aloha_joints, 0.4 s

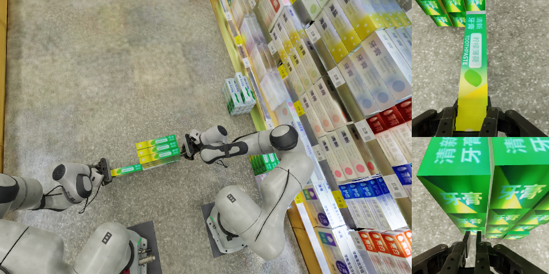R joints 118 -86 -146 -121 -58 167 -81, 401 -116 75, -1 62 -78, 100 2 0, 13. L joints 52 66 -16 -128 34 181 97, 384 304 64, 3 -35 -94, -100 -3 -2, 38. Camera 101 -24 1317, 28 -21 -94, -26 -96 13
[0.900, 1.148, -0.287, -2.239, 0.589, 3.159, 1.699, 0.43, 2.061, -1.504, -2.556, -2.108, -1.013, 2.915, -1.407, 0.14]

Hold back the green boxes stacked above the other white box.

[0.838, 1.158, -0.285, -2.259, 0.575, 3.181, 1.653, 0.00, 2.059, -1.503, -2.553, -2.116, -1.011, 2.914, -1.409, 0.14]
